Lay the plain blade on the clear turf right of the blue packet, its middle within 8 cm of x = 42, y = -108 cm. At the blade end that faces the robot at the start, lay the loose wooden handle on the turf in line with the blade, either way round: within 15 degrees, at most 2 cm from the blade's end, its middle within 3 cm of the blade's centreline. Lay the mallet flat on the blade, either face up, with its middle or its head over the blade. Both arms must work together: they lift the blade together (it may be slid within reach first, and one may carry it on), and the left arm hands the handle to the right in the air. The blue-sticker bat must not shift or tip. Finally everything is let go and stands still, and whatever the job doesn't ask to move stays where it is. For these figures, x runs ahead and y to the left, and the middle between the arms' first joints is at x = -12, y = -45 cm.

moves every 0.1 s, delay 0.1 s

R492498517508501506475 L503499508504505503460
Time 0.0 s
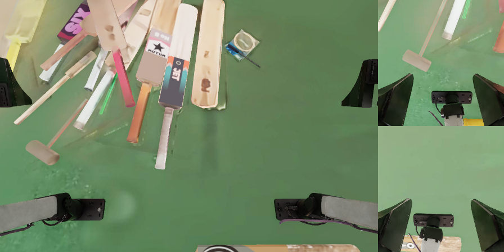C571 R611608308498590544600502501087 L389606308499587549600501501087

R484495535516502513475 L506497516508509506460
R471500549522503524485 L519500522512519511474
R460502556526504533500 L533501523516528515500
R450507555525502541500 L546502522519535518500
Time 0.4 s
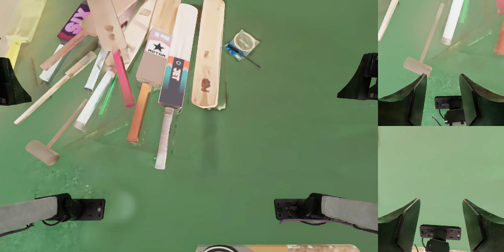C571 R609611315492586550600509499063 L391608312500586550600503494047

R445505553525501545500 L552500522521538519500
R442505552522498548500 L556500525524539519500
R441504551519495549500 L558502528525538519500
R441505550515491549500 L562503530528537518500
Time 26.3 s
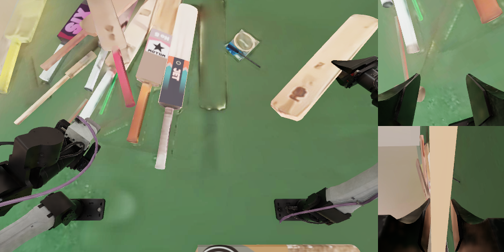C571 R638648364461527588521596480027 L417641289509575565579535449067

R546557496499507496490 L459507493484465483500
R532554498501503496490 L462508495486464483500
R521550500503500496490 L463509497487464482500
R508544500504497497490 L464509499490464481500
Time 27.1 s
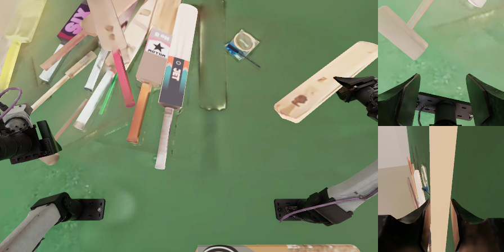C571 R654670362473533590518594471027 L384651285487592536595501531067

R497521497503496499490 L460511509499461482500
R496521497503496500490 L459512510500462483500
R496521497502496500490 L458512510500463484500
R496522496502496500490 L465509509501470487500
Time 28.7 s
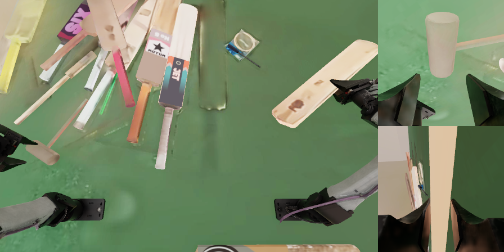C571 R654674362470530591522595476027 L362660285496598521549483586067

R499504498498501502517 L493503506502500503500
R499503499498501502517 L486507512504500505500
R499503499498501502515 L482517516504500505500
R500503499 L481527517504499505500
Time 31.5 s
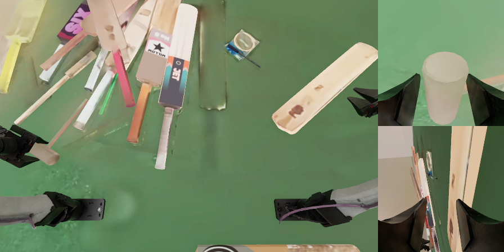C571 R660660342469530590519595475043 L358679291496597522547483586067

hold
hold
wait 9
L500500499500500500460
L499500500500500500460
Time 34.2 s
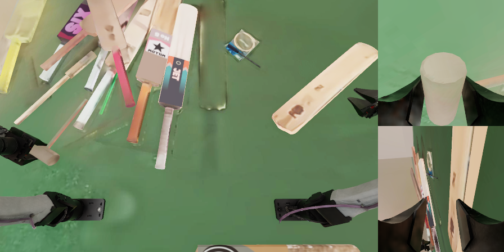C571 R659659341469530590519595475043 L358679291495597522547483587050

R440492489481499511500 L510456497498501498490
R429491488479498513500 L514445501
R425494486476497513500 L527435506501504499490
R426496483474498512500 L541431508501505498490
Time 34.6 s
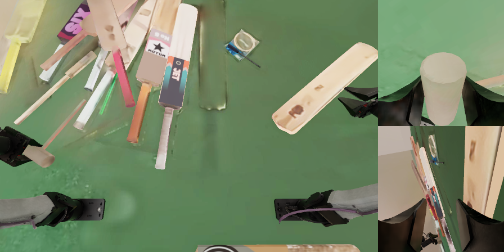C571 R640651337463537585513593465043 L360670288495598517548487587050

R427499482473497510500 L556431509501507497490
R427502480472497509500 L563433508500508496490
R427504480471496507500 L570441508500510497490
R427505479470496506500 L574447508500511497490
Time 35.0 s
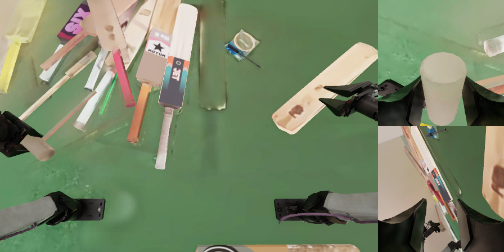C571 R619645334455546576510587453043 L372653292496598518558488580050

R428507479470496503500 L578459509501512497490
R429506479471496501500 L580465509501512497490
R431505481473496498500 L582474513503511497490
R433502483475496495500 L584480517505511497490
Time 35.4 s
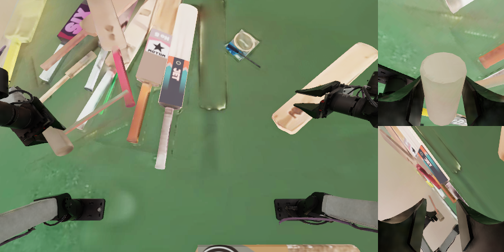C571 R590643328444561556514574434043 L400640297500598517576489564050

R435500486478497492500 L585491520505508497490
R435500486479497490500 L586499523504506496490
R436503486480498488500 L587506525504503495490
R436506487481499487500 L588508527506501494490
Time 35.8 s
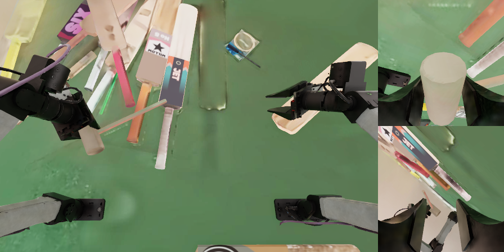C571 R565640322441571538525561425043 L427640298502599515587491548050

R437514488481500485500 L589510529508498493490
R437522489481500483500 L591512528508496493490
R438525488483501481500 L591515527508494493490
R438524489485502480500 L591517525507492492490
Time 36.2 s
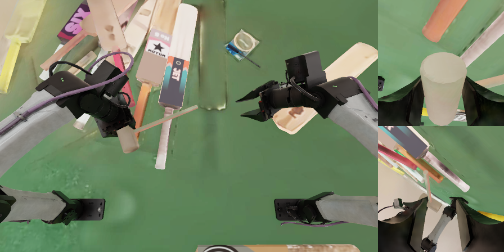C571 R543638318443579525536551421043 L449647301502599514590493542050

R439523488488502480500 L585516522506492492490
R439523488489502480500 L580515520506492492490
R450523489491501482500 L565508518506494492490
R461523491493501484500 L552503516505495492490
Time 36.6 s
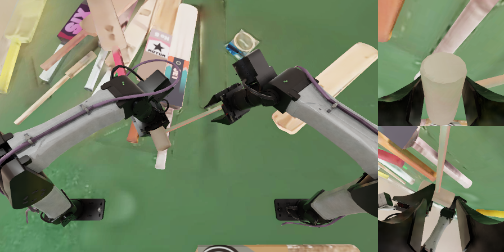C571 R515639313452587513546538420043 L475657304500599516590493544050

R482523495495502486500 L534495513505496492490
R495522498496503487500 L523491512504496493490
R503522500497503489500 L517489510504497493490
R504521501497502490500 L517489509504497493490
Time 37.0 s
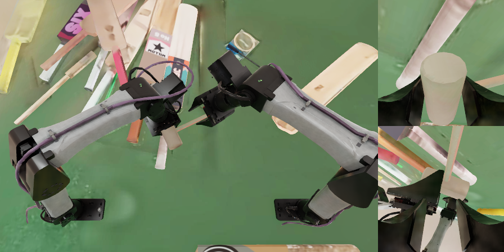C571 R507640311455589511548534419043 L482660306501598517589491546050

R503521500498501490500 L517490508503498493490
R503521500498501491500 L516490508503498494490
R503520501498501491500 L514492506503499495490
R502520501498501491500 L510496503501499496490
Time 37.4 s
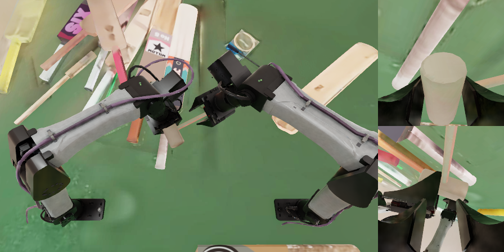C571 R507640311457589511548533419043 L483658307503598519588488547050

R502518500498500492500 L507500500
R502512498499500495500 L505500500
R502504498 L504500501
L503499501
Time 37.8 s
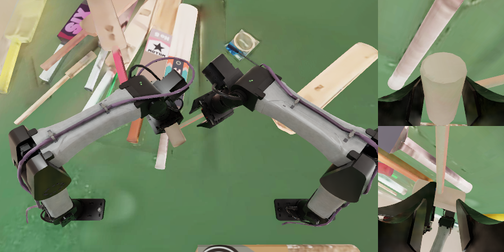C571 R507645311463592509550528418043 L484658308504598520587487548050

L503499501
L502499500
hold
hold
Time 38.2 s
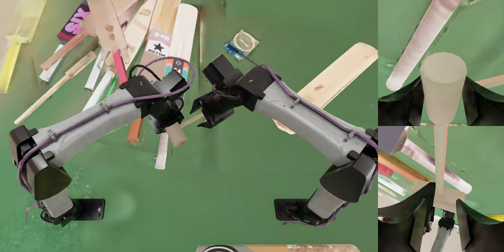C571 R507645311464593509550528418043 L485658308505598520587486548050

hold
hold
R495500503501500502500
R490502507502501504500
R485511508502501504500
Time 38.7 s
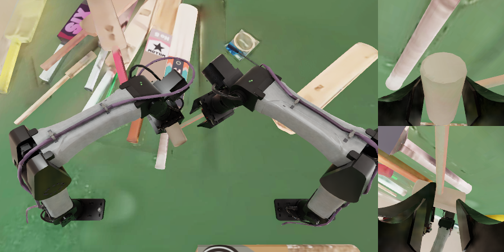C571 R507645311464593509550528418043 L485658308505598520587485548050

R481520509502501504500
R482532507500500502500
R484542504
R489540503498500499500
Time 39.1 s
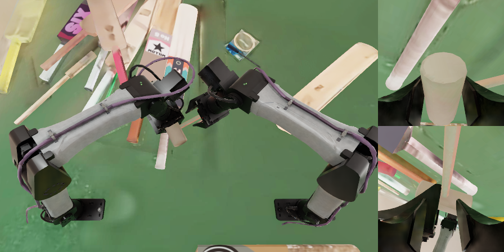C571 R504647312461591511548531418043 L485658308505598520587485547050

R492533501498500499500
R494521503
R496515502
R497513502
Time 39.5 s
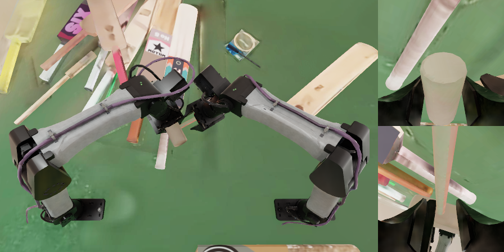C571 R502656312462592509549528417043 L485658308505598520587485547050

R498512502
R498512501
R498512501
R499511501
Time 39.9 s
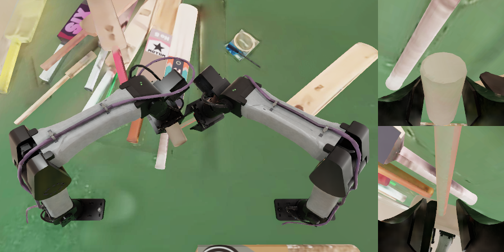C571 R502656312462592510549529417043 L485658308505598520587485547050

R499507501
R499503501
hold
hold
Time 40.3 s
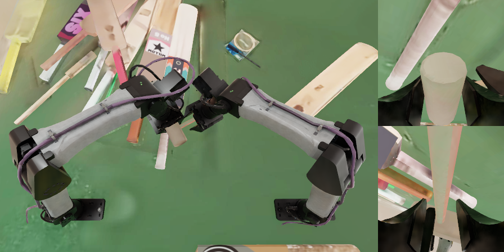C571 R501659313463592509549528417043 L485658308505598520587485547050

hold
hold
R501500499499500499460
R501500499499500499460
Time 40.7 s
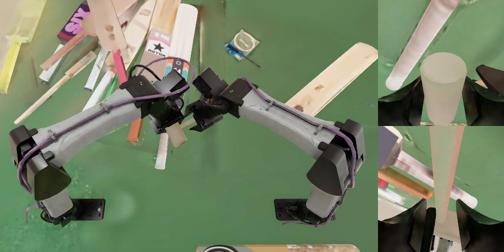C571 R501659313462592509549528417034 L485658308505598520587485547050

R501500499499500499475
R500499500500500499488
R500499500500499499487
R500499500500499500487
R499498500
R499498501
R499498501
R499498501
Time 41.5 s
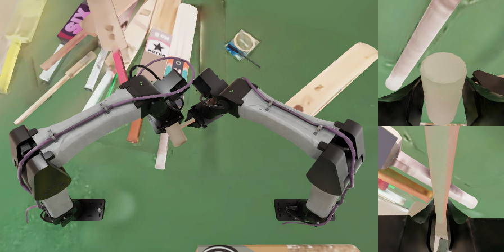C571 R501659313463592509548527417013 L485658308505598520587485548050

hold
hold
L500500500500501500516
L500500500500500500516
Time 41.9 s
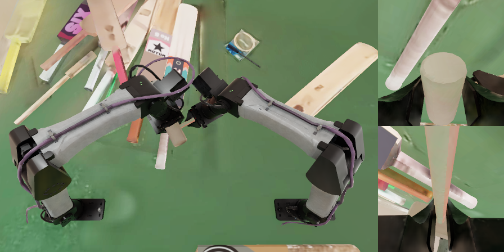C571 R501659313463592509548527417013 L485658308505598520587485548050

L500500500500500500514
R497492501 L496504498
R494484501502500505490 L493506498499500503500
R494484501502501505490 L493506497499500503500
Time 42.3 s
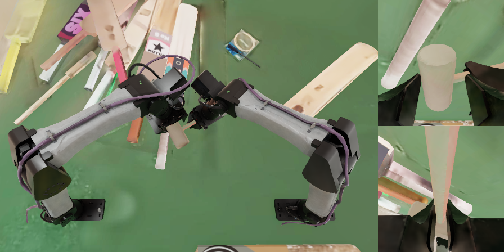C571 R503663312468594507551523417013 L487656309509597521586482547065

R494484501502501505490 L494506497499500503500
R494484502502501505490 L493505497499500504500
R494485501502501505490 L492505496499500504500
R494485501502501505490 L490496492498500505500
R495486501501500505490 L488486490498500505500
R496488500501500504490 L487468488498502504500
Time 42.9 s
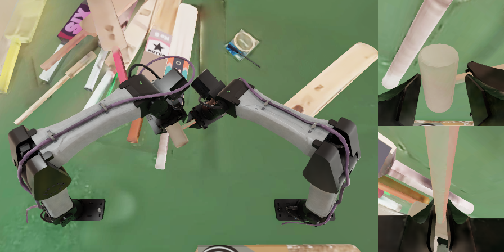C571 R502662313466594508550525417013 L486657308508598520587484547065

R498493499 L488450488500504502500
R507497501501497500490 L481445496502510499480
R517501501501495497490 L472450502504516498480
R539501506502493494490 L449469512503520499488
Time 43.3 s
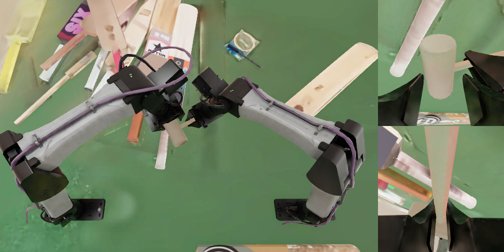C571 R502659312463592509549528418013 L485645307510597521589482542051

R559502508502491491490 L432485524502522500500
R581502514501491488490 L418500529502522502500
R592502517501492486490 L419507531503524502500
R595503514499492486490 L425509532506526501500
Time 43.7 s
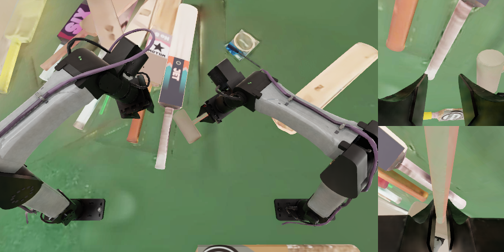C571 R515655317465593512555531422013 L462639314511597521595483527045

R594505508497491485490 L428508534508527500500
R594508504495491485490 L428508535511527500500
R594509502493491485490 L427508536512527500500
R594510500491491485490 L427510537514528501500
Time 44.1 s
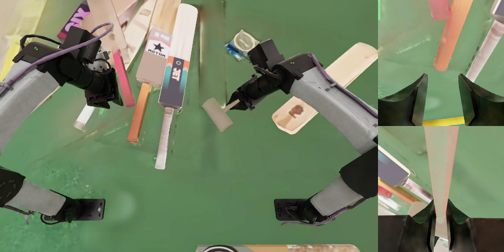C571 R538651325470594515558531425013 L439643323513597522598484511045

R593509500490492486490 L427511538515528502500
R592507501490492487490 L428513538516528504500
R591509502490492488490 L428515539516528505500
R591517501487492489490 L428521540515529506500
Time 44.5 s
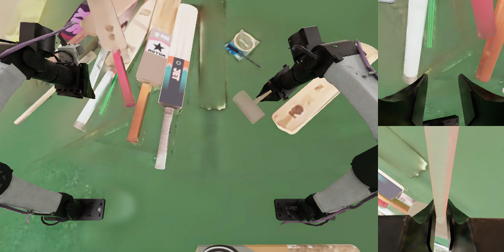C571 R568647333477596517562528426013 L410646334516593532598488486045

R590527498483492490490 L427527541514529508500
R587537497479492492490 L427531541514530509500
R583540494478492494490 L426528543516531510500
R573545490477492498490 L428523543517529510500
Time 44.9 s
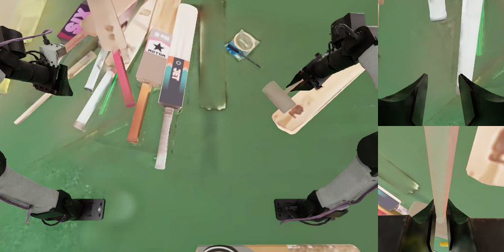C571 R595647342482597518564525427013 L385654342517591538593498463045

R564548486477493501490 L429521542517526511500
R548551480476494504490 L443519534513521508500
R536553475475495506490 L455518527510516506500
R520545471477496506490 L474512521507511503500
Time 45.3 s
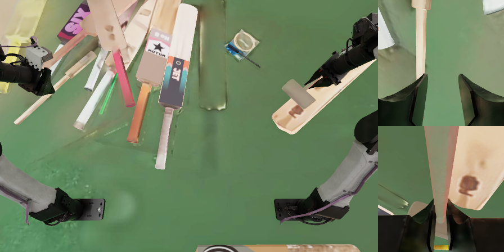C571 R614654347484598514565521427013 L365660350516588544584511447045

R509536470478497506490 L486507516505507501500
R502526469480497506490 L494505513504504499500
R500522470481497505490 L495504511503503498500
R500523470481498505490 L496506510502502498500
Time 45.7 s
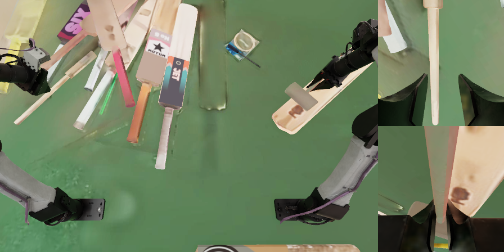C571 R619660348482598510566519427013 L360661352517587546579516441045

R500524469481498505490 L496506509502501498500
R500524469481499505490 L496507508502501497500
R500524469481499505490 L496508508501500497500
R500523470481499504490 L496507507
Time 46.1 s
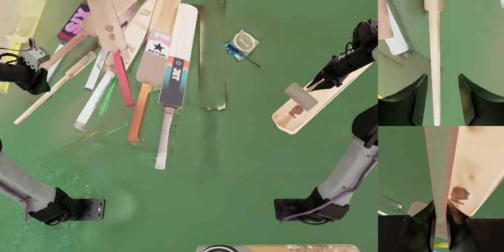C571 R619660347482598508567519428013 L360662353518587547578517440045

R499517473484499504490 L497503505
R498509478487499503490 L499500502
R497499483492500501490 L500498502
R497495487494500500490 L500498501
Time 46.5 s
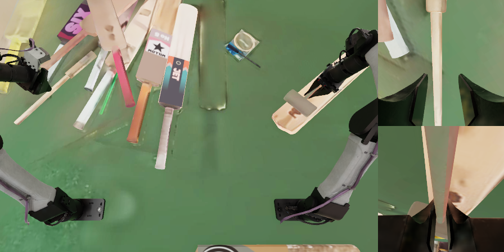C571 R619666343478598497567513427013 L359663355519586547579515440045

R498496491496500500490
R499497493
R500498497
R501498499
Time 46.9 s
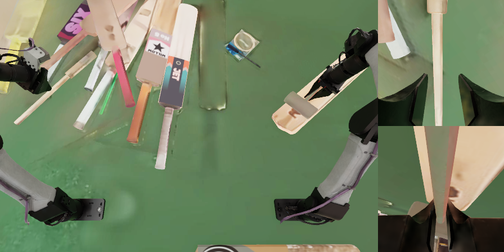C571 R619666340477597493567511426013 L359663355519586547578516440045

hold
hold
hold
hold
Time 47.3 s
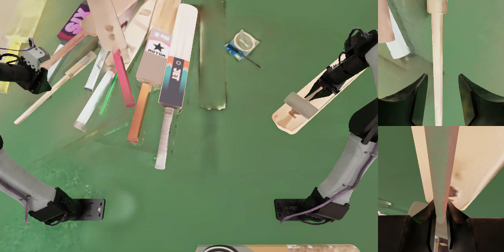C571 R619666340478597493567510426013 L359663355519586547578516440045

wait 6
R500501501500500501490 L498502505501500501500
R500504501500499502490 L497505510502500501500
R502512502499500504490 L497514519503500502500
R504521502497500505490 L498524526
R505527502497500505490 L502535527
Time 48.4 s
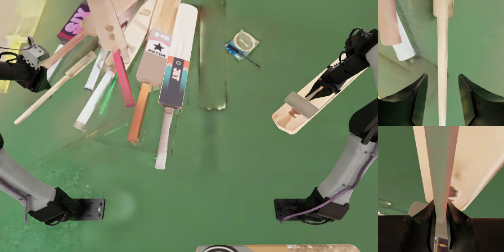C571 R619666341478597494567510427013 L358663358518585550578518441045

R504533501495501506490 L505539525
R500531498495501506490 L510535519498500500500
R498526498496501505490 L511529516
R497519499498500505490 L508519511
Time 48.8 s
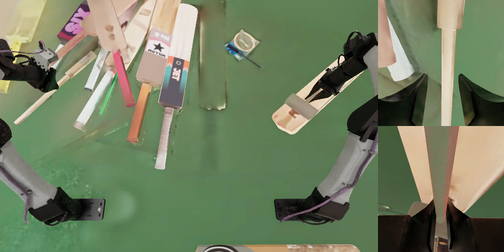C571 R621670340477597491567509426013 L358675363519585549579516441045

R496518499498500505490 L506513507499500501500
R498518501499500504523 L504509504
R499519503500501503523 L505509503
R502515506503501499520 L505509502
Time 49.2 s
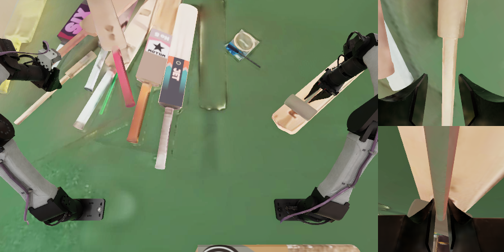C571 R621670341476597491567510426025 L358676365519585549579517441045

R506512508506502494500 L505509502
R504500504511503488500 L505509501
R502483503515504482500 L505508501
R489471491516506478500 L503505500
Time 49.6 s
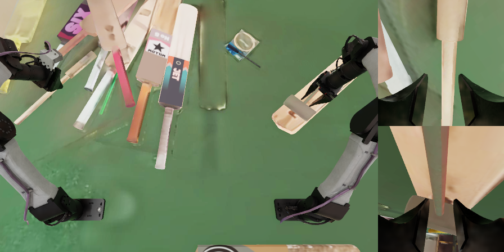C571 R620670337477597492566509425035 L359678366519586548579516440045

R477469483515507476500
R460478467510508476500
R455485460507509477500
R455491462507509479500
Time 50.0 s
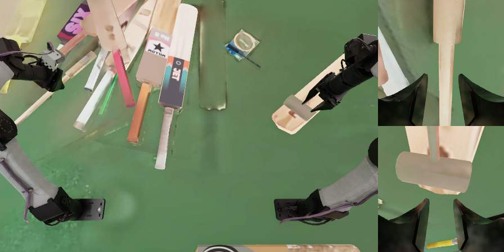C571 R611656327493600502566506425035 L360679366519586547579516440045

R456492467509508481500
R466497479509506485500
R475501487508504489500
R491507497505505492500
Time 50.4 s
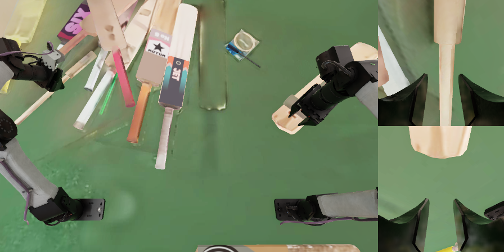C571 R590648311508599509566501425035 L360678366518586548579516440045

R501512502502505493500
R506513506501505494500
R506513506501503494500
R505513506501502495500
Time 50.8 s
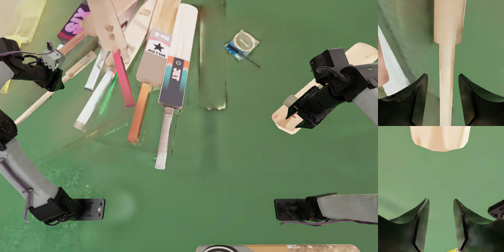C571 R589647309511599510564501423035 L360678366518586548579516440045

R504513507502502495500
R503512507502501496500
R501509508502500497500
R500505509
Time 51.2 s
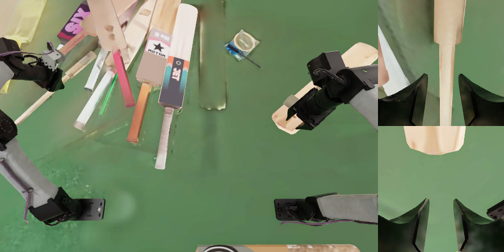C571 R590649308515598509563498422035 L360678366518586548579516440045

R500504507
R499504504
R499503501
hold
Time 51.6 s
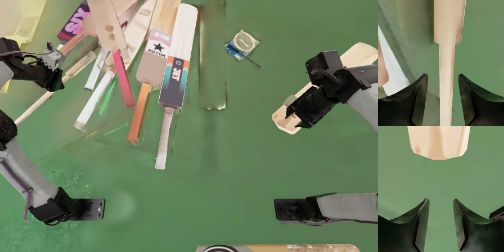C571 R590650311516598511563499422035 L360678366518586548579516440045

hold
hold
L500501499500500500460
L501501500500500500460
